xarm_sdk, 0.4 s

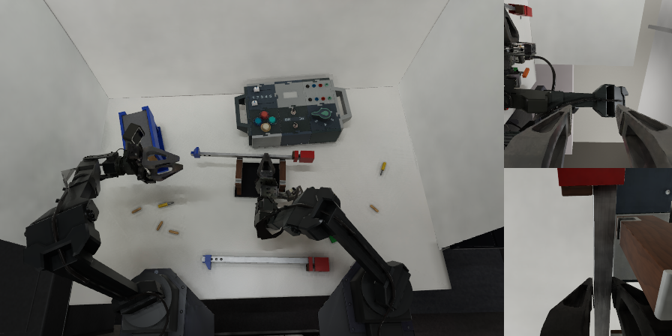R 399 -21 108, 100 -8 3, 3 1 -100, 15. L 302 210 304, 1 -100 1, 1 1 100, 40. Camera -20 32 1017, 39 -1 -92, -4 -100 -1
right.set_servo_cartesian([398.6, -21.2, 107.8, -88.6, 0.5, -94.5])
right.set_gripper_position(194)
left.set_servo_cartesian([302.1, 209.8, 303.5, 89.7, 0.4, 0.6])
left.set_gripper_position(506)

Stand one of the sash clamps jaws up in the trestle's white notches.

right.set_servo_cartesian([397.7, -21.2, 96.0, -89.4, 0.4, -94.4])
right.set_gripper_position(0)
left.set_servo_cartesian([302.2, 209.7, 303.4, 89.7, 0.4, 0.6])
left.set_gripper_position(510)
